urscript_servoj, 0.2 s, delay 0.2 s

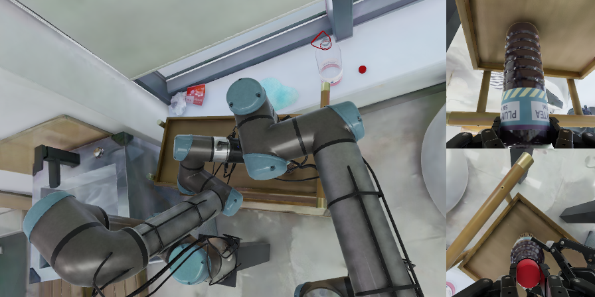R joints 108 -96 106 -98 -89 -20, 365 10 515, -4 1 -100, -63 78 4, 30. L joints 63 -87 145 -189 -133 36, 359 16 431, 10 -82 -56, 99 16 -5, 60. Camera 139 -187 1347, 23 39 -89, 11 -92 -37
servoj([1.8935, -1.6716, 1.8442, -1.7039, -1.5461, -0.3575]) # right
rq_move(166) # right
servoj([1.0910, -1.5140, 2.5342, -3.2943, -2.3214, 0.6227]) # left
rq_move(81) # left

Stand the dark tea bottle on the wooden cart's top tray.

servoj([1.8943, -1.6709, 1.8434, -1.7028, -1.5473, -0.3954]) # right
rq_move(255) # right
rq_move(195) # left
